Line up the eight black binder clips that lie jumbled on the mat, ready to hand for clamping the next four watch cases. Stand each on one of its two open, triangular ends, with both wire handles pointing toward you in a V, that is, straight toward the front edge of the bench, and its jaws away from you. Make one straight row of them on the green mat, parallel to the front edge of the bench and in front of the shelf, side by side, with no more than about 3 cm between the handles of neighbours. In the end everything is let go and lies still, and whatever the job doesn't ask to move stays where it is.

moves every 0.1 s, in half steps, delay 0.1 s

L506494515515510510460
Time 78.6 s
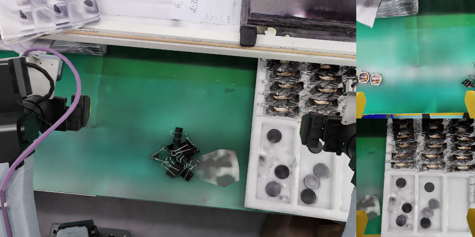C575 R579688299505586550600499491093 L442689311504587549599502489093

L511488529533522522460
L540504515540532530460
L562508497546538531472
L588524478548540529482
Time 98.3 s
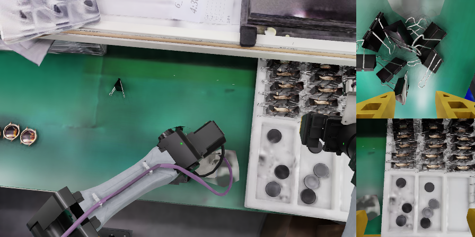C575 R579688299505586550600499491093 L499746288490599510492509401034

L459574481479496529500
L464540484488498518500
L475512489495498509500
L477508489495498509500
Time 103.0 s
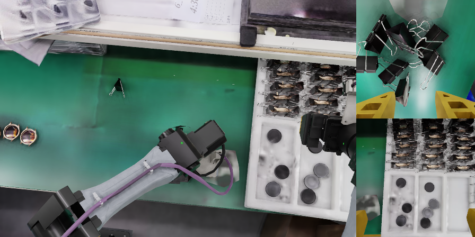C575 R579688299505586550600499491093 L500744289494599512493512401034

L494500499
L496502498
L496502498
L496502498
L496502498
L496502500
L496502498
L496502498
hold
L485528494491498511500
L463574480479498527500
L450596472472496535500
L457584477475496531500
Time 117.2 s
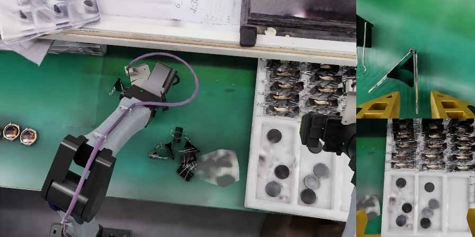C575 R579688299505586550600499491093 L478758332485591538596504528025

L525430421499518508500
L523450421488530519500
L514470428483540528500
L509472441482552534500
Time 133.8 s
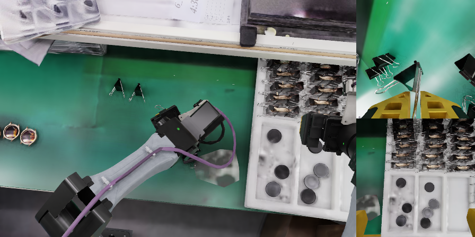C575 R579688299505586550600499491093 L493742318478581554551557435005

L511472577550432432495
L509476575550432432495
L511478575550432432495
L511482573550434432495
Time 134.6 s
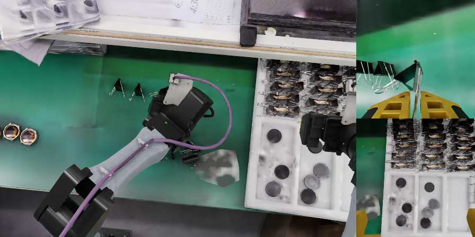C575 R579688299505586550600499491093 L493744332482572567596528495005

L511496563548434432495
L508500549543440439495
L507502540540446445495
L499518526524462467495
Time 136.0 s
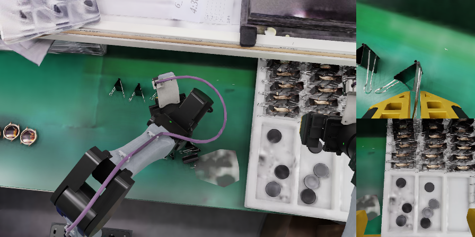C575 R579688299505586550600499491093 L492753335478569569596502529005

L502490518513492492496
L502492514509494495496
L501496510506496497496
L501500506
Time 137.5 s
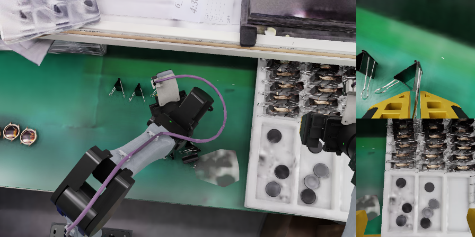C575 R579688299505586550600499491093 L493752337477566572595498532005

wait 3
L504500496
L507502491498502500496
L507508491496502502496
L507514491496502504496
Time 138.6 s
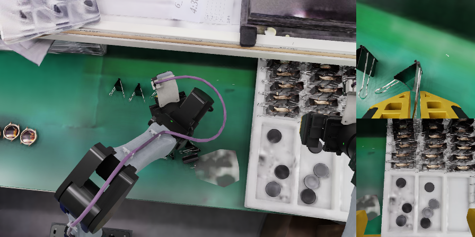C575 R579688299505586550600499491093 L492755337475567570594501533005

L507516495495504505496
L510514497496504504496
L510512497496504502496
L500500500500500500496
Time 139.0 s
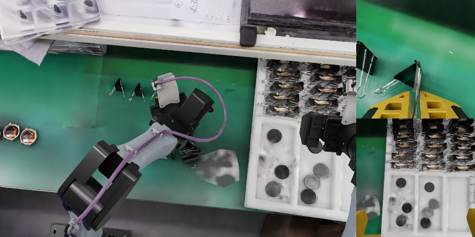C575 R579688299505586550600499491093 L492757337474566570594502533005

L500500500
hold
hold
R500500500500500500460 L502498498500502500522
R500500500500500500460 L504496496500502500522
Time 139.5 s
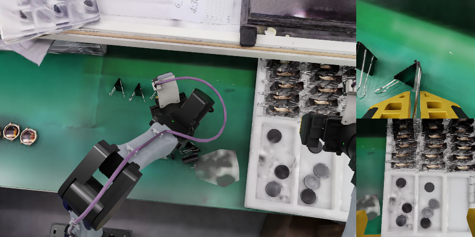C575 R579688299505586550600499491074 L492757337474566570594502533009

R485496514508480497467 L505486489502504498516
R473492525518458496486 L508474481504504496500
R445504531522440495493 L513456470507508493500
R423516529526428495500 L516434464511510489500
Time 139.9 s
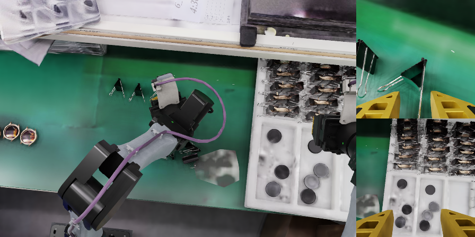C575 R577689301500585553600499503041 L491757336474567570594502533025

R396528524526422495500 L498416448495524495500
R376534523528416495500 L476414432474536505500
R364542522526416497500 L445408426465540508500
R362548522526416499500 L425406422461542511500
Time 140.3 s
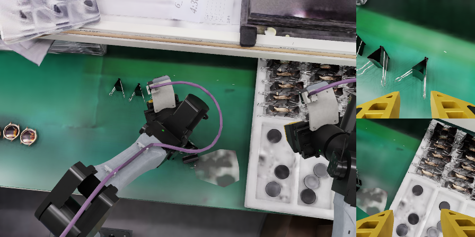C575 R560697302480582554592497540041 L489742330483568571597499524025

R357552521526418499500 L406408420461540511500
R357554519526418501500 L408410418461540509500
R355554517527418503500 L416410419460542507500
R355554515527418503500 L425398424464544502500
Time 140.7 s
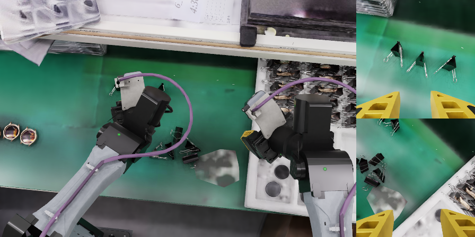C575 R538709303459579545568493573041 L471726323487576563599504515025

R355562515525416503500 L429392424468544498500
R354570511523416503500 L430392420469546496500
R362574506519416506500 L436394417469548496500
R365574500517416506500 L440394414469550494500
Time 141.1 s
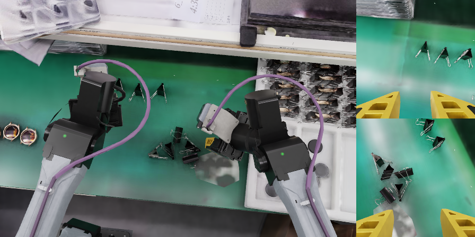C575 R516722303443577529532489594041 L454708318492582556600505506025

R381576484509414505500 L440390434477542495500
R394578468502414502500 L439392457483534494500
R416558471502420502500 L474440469485530494500
R429536480507426505500 L510482469487530491500
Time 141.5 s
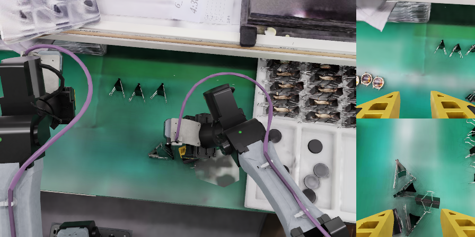C575 R500737301439579504493490599041 L437688316494584554600506502025

R448532486500448504500 L536506466487528491500
R458542485490466501500 L537502474493524491500
R474534481488480499500 L534498480497518492500
R484518480488486501500 L530494484499516492500
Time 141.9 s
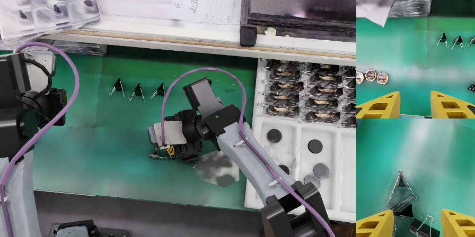C575 R494744302440579493475489596041 L438689313497587550600505496025

R490500483492490503500 L530494484499516492500
R490496483493492505500 L530494484499516492500
R492496483492492503500 L531494486499516492500
R492498483490492503500 L529494487499516492500
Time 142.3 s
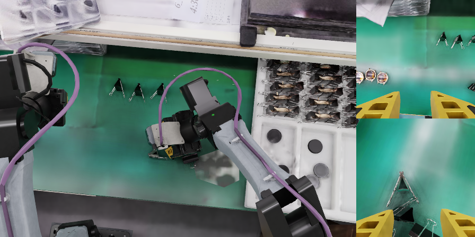C575 R494744302440579493473489596041 L438689313497587549600506496025

R492498483490494503500 L529494487501516492500
R492498483490494503500 L529492487501514492500
R492500481490494503500 L529492489501514490500
R492500481490494503500 L529492489501514490500
R492500483490494503500 L529492487501514492500
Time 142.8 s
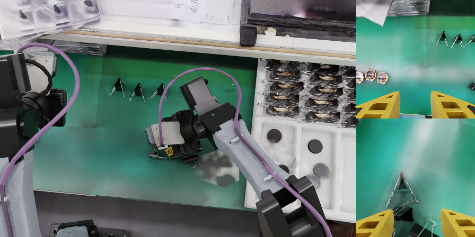C575 R493744302440579493473488596041 L438689313498587549600505495025

R492500481490494503500 L531492486501514492500
R492500481490494503500 L529492487501514492500
R492500481490494503500 L529494487501514492500
R492500481490494503500 L529492487501514492500
R492500483490494503500 L529494487499514492500
R494500485492494503500 L529492487501514492500
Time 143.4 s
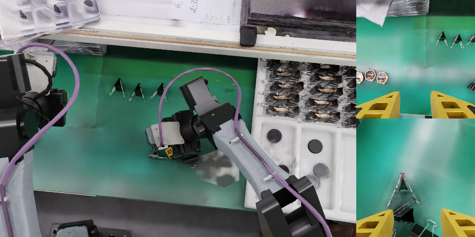C575 R493743301439579491473490596041 L438689313498587549600505495025

R497502488494496501500 L529492487501514492500
R497502492 L529492487501514492500
R497502492 L529492487501514492500
R497502492 L529492487501514492500
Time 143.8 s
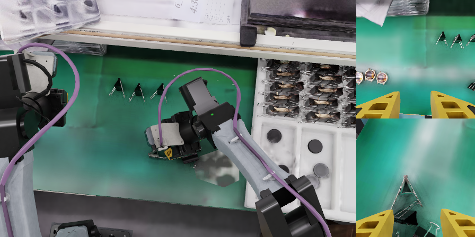C575 R493743301439578490472490596041 L438689313498587549600505495025

R497502494 L525492489501512492500
R497502494 L519492490501510494500
R497500494 L513490492502506498500
R497500494 L509490493
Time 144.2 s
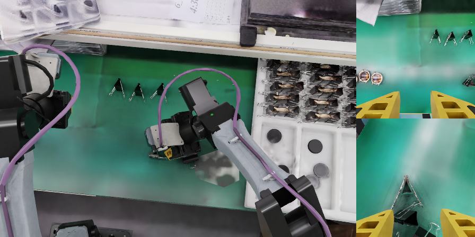C575 R493743301439579490472490596041 L441690312503588548600502491025

R497502494 L507490495
R497502494 L505488495
R497502494 L504488496
R497502494 L504488496
R486520485492492499500 L504488498
R464556470483484492500 L504488498
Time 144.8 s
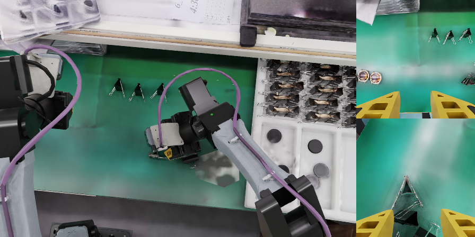C575 R492744300439578489471491595041 L441690312503588547600502490025

R455572463481482490500 L504488498
R470556469485488492500 L504488498
R490522485494494497500 L504488498
L504490498
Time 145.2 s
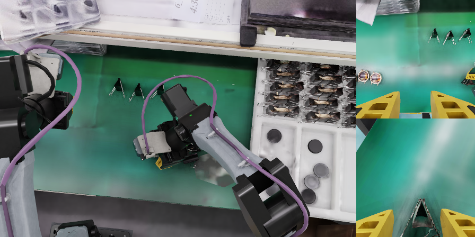C575 R486754294445580476463501593041 L441690312503588548599502490025

R503494506 L502492496
R504496504 L502496496
R504496504 L502494496
R504496504 L502496496
R504496504 L502496496
R504496504 L502496496
R504496504 L502496498
R504498504 L502496498
R504498504
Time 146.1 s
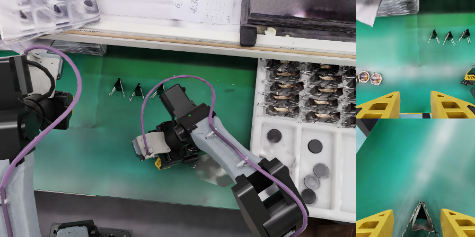C575 R486753295444580477462501593041 L441689311503587548599502490025

R504498502
hold
hold
hold
hold
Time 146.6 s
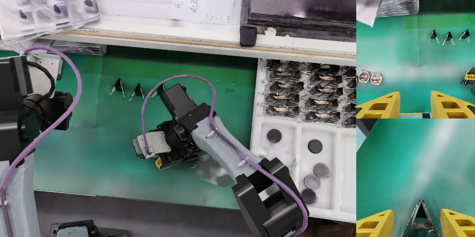C575 R486753295444580477462501593041 L442689311503587549599502490025

hold
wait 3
R500498500500502500460
R500498500500502500460
R500498500500500500484
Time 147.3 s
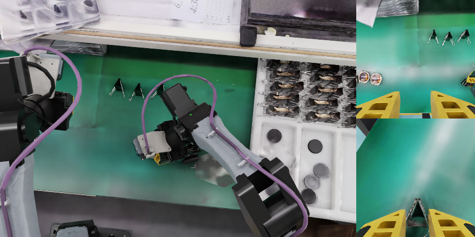C575 R486753295444580477463501593017 L442689311504587549599502490025

R500498500500500500485
R500498500500500500485
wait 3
R502476498502504502490
R505454495504508504490
R498422514511520507490
R492398533515530508490
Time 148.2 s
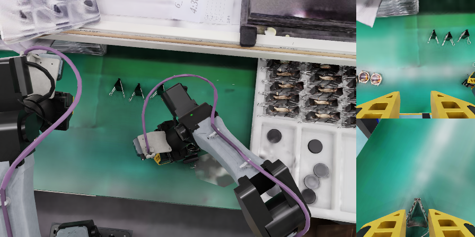C575 R486748295442579479464498593017 L442689311504587549599502490025

R492404553515552510490
R492414569513570511490
R501436574509584511490
R506454572505590511490
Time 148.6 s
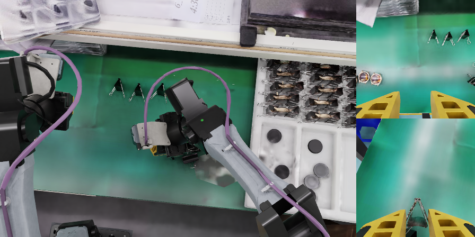C575 R485733301435576499488492599017 L442689311504587549599502490025

R512472571501594512490
R513476573502596514490
R513480573506596515490
R513480573508596515490
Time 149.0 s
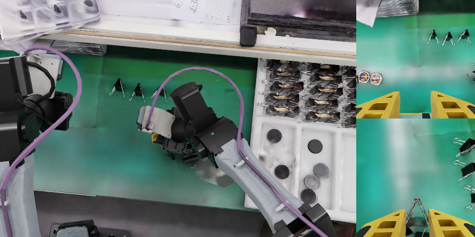C575 R489732308439576523530496595017 L442689311504587549599502490025

R512484571508596515490
R514486571508596517490
R522492568510596515490
R528498567510596515490
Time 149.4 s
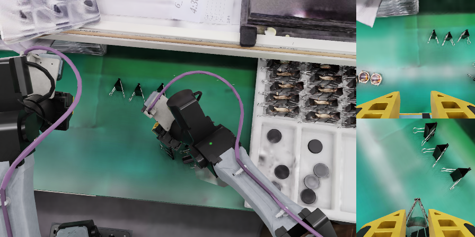C575 R492734314451576543565499576017 L442689311504587549599502490025

R532508565509596511490
R537522562507598507490
R540538564505598505490
R540538566507596505490
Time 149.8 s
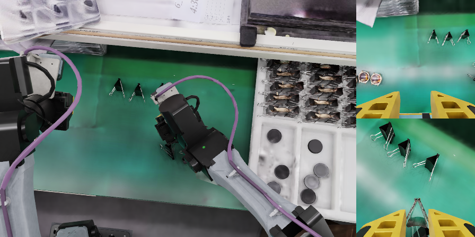C575 R497738319472578556590501543017 L442689311504587549599502490025

R533522573513590507490
R529510573517584506490
R515504579519566510490
R505504580521548510490
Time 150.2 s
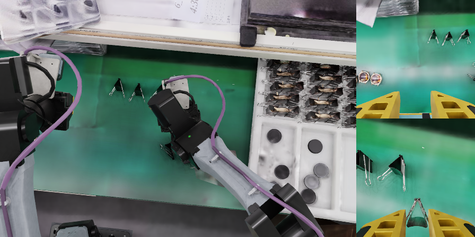C575 R500743328492578562600503509017 L442689311504587549599502490025

R514520571517532504490
R526534565512522499490
R527522555514518496490
R513504545516514498490
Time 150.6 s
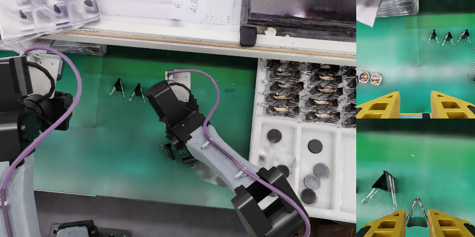C575 R503750334499579561600502500017 L442689311504587549599502490025

R498486534518508502490
R492480533520508502490
R494482531518508502490
R496484531518508500490
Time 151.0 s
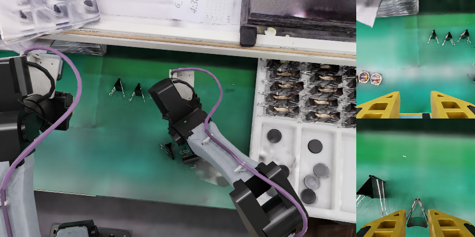C575 R504751334499579561600502499017 L442689311504587549599502490025

R496484531518508500490
R495484529518508500490
R495486529518508500490
R495486529518508500490
R495486529518508500490
R495486529518508500490
R495486529518508500490
R497488527516508500490
R496490521512506501490
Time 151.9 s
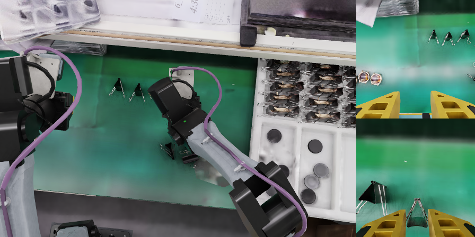C575 R503750337500577564600502498017 L442689311504587549599502490025

R497492512508504501490
R497492508506504501490
R497494506506502501490
R499494506
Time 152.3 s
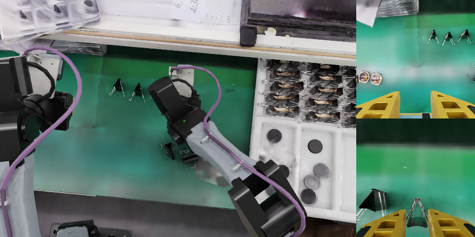C575 R503749338500576565600502497017 L442689311504587549599502490025

R499496506
R498496504
R498498502
hold
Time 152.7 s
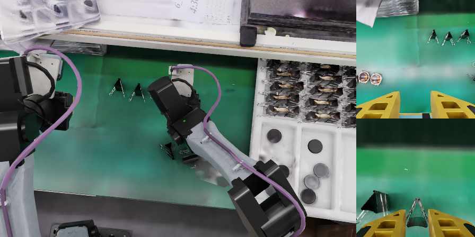C575 R503749338500575566600503497017 L442689311504587549599502490025

R504500502502502500490
R510502501500504500490
R516504500
R518506500498504498490
R518510500
R516516498
R514520496496502496490
R514524496496502496490
R514528496493502495490
